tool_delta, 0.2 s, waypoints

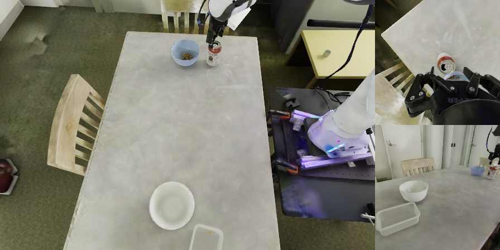R 131 713 805, 0 100 0, -55 0 -83, 88. Camera 852, 0 89 46, 100 0 0

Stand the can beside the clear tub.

R501499506500500500499
